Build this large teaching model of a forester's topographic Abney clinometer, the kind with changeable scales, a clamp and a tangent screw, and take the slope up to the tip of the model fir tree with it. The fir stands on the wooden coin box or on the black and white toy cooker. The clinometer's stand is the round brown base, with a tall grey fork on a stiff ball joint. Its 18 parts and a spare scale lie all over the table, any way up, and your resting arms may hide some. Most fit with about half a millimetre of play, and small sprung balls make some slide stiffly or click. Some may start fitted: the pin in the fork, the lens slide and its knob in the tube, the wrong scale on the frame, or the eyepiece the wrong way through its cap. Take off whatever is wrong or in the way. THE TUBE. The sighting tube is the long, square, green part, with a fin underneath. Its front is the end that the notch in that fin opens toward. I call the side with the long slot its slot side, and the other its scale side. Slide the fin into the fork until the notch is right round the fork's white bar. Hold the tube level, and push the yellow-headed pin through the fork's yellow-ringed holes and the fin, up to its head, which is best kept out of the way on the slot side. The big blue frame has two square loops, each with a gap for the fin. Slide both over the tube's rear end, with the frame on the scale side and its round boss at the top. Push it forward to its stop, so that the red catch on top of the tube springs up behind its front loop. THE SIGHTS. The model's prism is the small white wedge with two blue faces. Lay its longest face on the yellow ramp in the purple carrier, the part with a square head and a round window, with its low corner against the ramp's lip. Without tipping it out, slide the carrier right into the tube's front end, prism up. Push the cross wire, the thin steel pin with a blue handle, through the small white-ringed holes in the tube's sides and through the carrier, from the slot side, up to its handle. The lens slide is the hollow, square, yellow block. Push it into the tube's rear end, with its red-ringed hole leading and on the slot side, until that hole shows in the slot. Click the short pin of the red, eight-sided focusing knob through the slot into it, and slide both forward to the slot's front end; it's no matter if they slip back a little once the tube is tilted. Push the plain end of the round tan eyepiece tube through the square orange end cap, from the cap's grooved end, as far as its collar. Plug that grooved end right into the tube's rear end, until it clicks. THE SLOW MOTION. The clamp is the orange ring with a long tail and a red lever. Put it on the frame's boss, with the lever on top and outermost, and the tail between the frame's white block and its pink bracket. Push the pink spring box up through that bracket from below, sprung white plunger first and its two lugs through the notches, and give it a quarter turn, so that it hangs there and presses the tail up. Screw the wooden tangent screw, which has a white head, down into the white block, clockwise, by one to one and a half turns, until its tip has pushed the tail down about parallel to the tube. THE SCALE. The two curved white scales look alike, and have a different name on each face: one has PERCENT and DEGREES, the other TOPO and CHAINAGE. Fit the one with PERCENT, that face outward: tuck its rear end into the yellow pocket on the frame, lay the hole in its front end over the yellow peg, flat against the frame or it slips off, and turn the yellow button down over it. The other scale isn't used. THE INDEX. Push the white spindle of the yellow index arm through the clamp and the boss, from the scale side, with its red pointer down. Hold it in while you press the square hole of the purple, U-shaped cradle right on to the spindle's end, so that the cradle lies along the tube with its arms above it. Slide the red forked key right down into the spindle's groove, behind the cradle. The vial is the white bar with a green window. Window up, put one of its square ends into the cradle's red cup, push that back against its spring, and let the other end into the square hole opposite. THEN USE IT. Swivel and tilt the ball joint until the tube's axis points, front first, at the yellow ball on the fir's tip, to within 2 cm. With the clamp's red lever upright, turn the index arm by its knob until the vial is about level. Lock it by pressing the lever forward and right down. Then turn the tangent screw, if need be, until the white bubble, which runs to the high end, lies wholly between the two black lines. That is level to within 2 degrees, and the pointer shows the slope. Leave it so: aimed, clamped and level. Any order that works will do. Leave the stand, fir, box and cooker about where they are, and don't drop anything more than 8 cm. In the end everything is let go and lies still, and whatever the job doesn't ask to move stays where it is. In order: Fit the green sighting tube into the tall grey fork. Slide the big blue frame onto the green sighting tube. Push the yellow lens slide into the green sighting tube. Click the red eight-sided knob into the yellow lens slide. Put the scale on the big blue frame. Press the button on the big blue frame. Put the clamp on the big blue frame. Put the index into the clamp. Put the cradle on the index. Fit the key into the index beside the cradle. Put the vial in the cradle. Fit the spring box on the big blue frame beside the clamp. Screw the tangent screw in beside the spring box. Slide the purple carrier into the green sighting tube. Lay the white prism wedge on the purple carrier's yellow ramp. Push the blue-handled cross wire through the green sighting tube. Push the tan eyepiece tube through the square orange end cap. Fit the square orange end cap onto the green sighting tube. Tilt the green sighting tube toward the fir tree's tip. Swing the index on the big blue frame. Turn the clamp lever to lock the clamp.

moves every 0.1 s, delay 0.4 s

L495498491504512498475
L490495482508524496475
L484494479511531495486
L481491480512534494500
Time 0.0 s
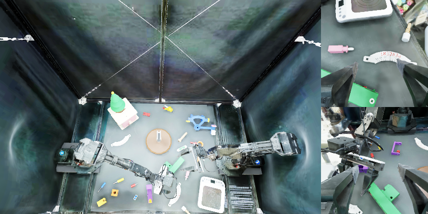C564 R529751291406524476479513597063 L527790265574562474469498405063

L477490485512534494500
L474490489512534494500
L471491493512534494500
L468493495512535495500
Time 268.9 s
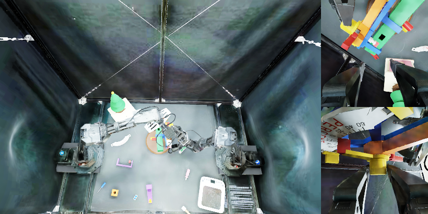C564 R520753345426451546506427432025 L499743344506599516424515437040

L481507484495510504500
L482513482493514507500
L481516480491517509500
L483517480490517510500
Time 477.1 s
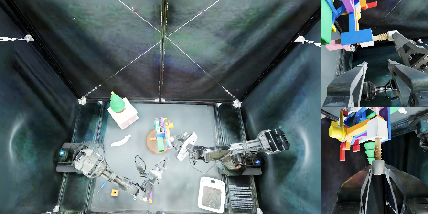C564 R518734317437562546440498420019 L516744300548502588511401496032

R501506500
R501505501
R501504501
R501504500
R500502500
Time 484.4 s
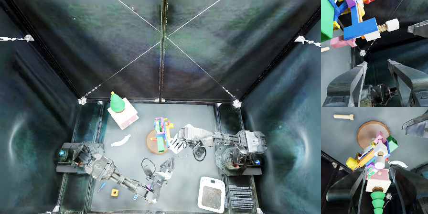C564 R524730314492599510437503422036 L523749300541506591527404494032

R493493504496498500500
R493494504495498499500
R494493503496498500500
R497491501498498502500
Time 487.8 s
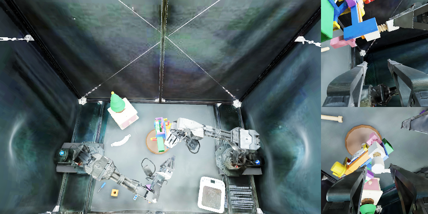C564 R519738317491600496444492417036 L523749300541506591527404494032

R501505499500500499494
R501503499
hold
hold
hold
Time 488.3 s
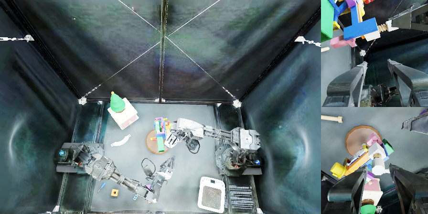C564 R520739317492600496444492417031 L523749300541506591527404494032

R500501499500500499488
R500501500500500500488
R500500500500500500493
hold
hold
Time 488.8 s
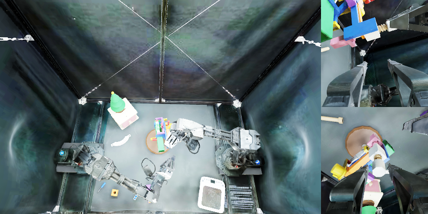C564 R520739317492600496444493417025 L523749300541506591527404494032

hold
R499500500500500500481
R499500501500500500481
R499501500500500500482
R500501500500500500482
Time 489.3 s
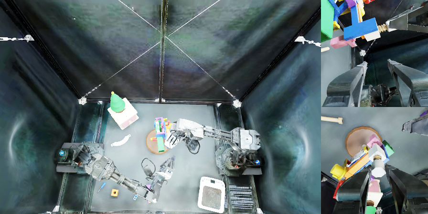C564 R520739316492600496444492417020 L523749300541506591527404494032

R500501500500500500482
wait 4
R500501500500513499490
R500501499499525499490
R500501499499533499490
R500501499500535499490
R500501499500537499490
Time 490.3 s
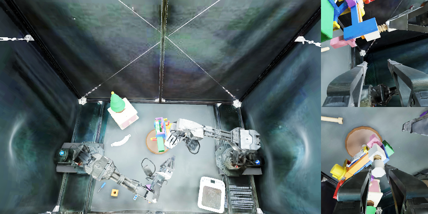C564 R520739316492600496440492420019 L523749300541506591527404494032

R499501498500537499490
R499501499499537499490
R498501499499537499490
R498501500499537499490
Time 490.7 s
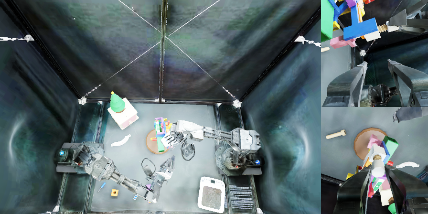C564 R520739316492600500411493455019 L523749300541506591527404494032

R497501500499536499490
R498502499499536499490
R497502500499537499490
R497502500499537498490
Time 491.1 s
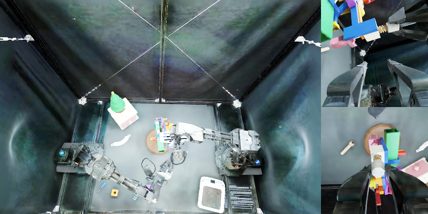C564 R520739316493600502400493502019 L523749300541506591527404494032

R497502500499537498490
R497501500499537499490
R497501500500537499490
R497502500499537498490
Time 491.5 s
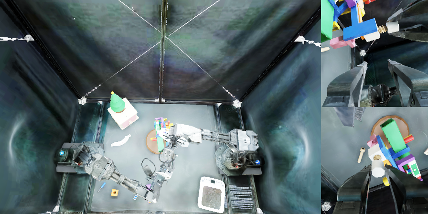C564 R520739316496600504413495548019 L523749300541506591527404494032

R496501501499537499490
R496502502499538499490
R496502502499538499490
R497502502499538499490
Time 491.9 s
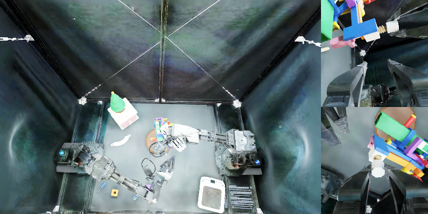C564 R520740316500600504445496584019 L523749300541506591527404494032

R497502503499537499490
R498502503499538499490
R497503503499538499490
R498503504499538499490
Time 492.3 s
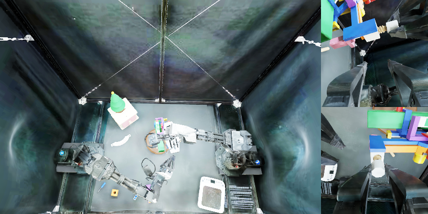C564 R520740316503600503491497600019 L523749300541506591527404494032

R497503504499538499490
R497503504499538499490
R498503504498538499490
R498503504499538499490
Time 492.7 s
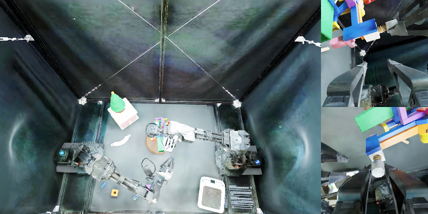C564 R520740316504600501539498592019 L523749300541506591527404494032

R498502504499539499490
R499502504499538499490
R500502504499538499490
R500502504499538499490
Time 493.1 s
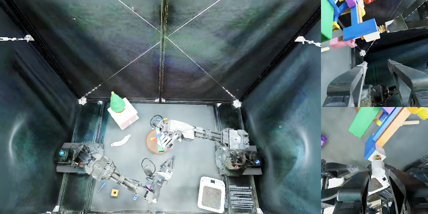C564 R520740316505600497577498564019 L523749300541506591527404494032

R501502505499538499490
R501501505499538499490
R501502504499539499490
R502501504499539499490
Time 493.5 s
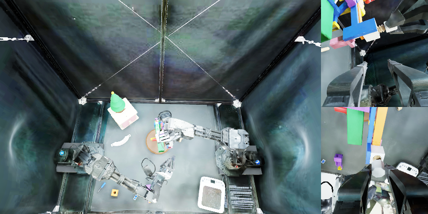C564 R520740316504600494598497520019 L523749300541506591527404494032

R502501504499538499490
R502502504499538499490
R502502504499539499490
R502502503499539498490
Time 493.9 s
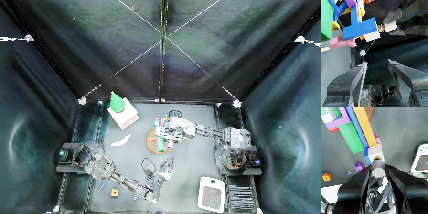C564 R520741316501600492596497472019 L523749300541506591527404494032

R503502503499538498490
R503502502499538498490
R503503502499538498490
R503503501498538498490
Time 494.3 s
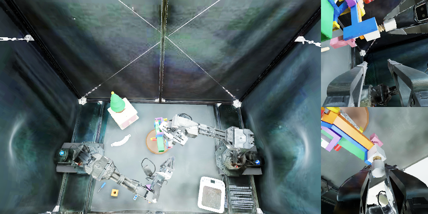C564 R520741316497600491571496430019 L523749300541506591527404494032

R502502500498538499490
R502503500499534498490
R502503500499529498490
R502502500499517499490
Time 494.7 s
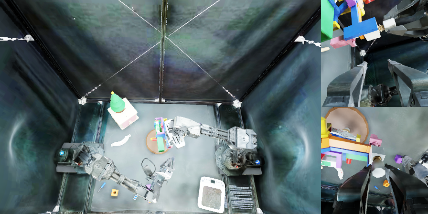C564 R520741316494600492529494405019 L523749300541506591527404494032

R502502500500507499490
R501502500
R502502500
R502501499
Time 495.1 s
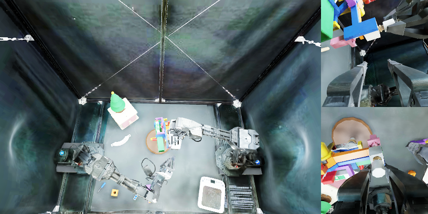C564 R520741316492599493493493400019 L523749300541506591527404494032

R502502500
hold
hold
hold
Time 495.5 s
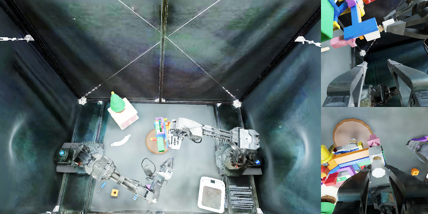C564 R520741316492599493492493401019 L523749300541506591527404494032

hold
R501501500500500499518
R501501500500500499518
R500501500500500500514
R497499500
R497498500
R498498500
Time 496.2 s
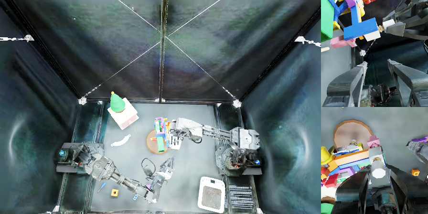C564 R521742316494600493491493401034 L523749300541506591527404494032

R498499500
R498498501502489499500
R498499500504478497500
R498498499504469498500
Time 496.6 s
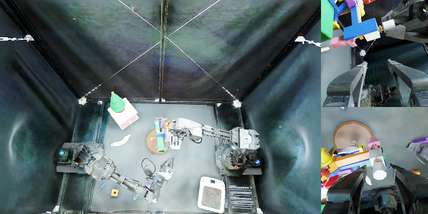C564 R520742316494600493491493401036 L523749300541506591527404494032

R498497498503466500500
R497497498502465501500
R498498498502465501500
R498498498501465502500
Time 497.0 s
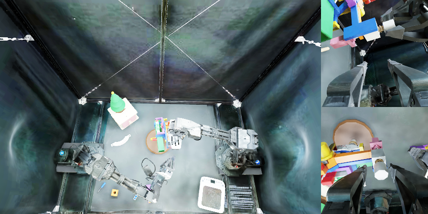C564 R520742317497600495514496401036 L523749300541506591527404494032

R498498498501465502500
R498497498501465502500
R497497499501465502500
R497497499501465501500
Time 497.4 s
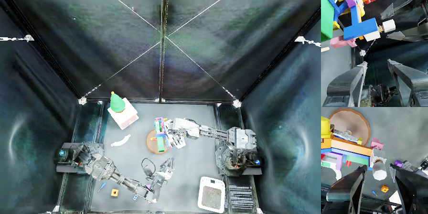C564 R521742317499600496556497417036 L523749300541506591527404494032

R497497499501465502500
R498497499501465502500
R498497499502465502500
R498497499502465502500
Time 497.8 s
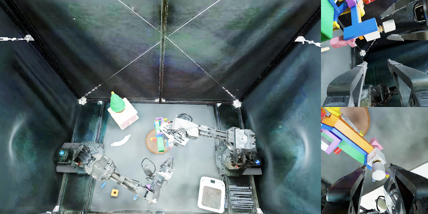C564 R521742317500600495587498450036 L523749300541506591527404494032

R498497498502465502500
R498497499501465502500
R497497499501464502500
R497497499501465502500
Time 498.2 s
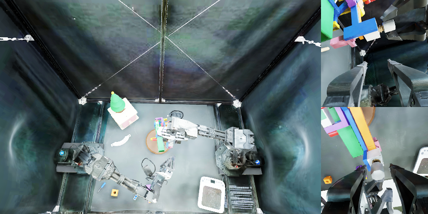C564 R521742317501600496600499494036 L523749300541506591527404494032

R497497499502465502500
R498496498502469502500
R497496498501472502500
R497496498501483502500
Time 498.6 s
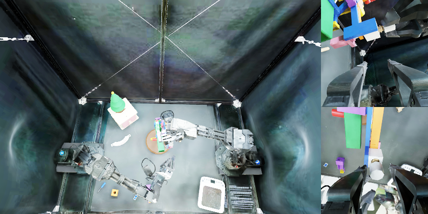C564 R521742317502600496592500538036 L523749300541506591527404494032

R497497499501493502500
R497497499
R497497499
R497497499500499502494
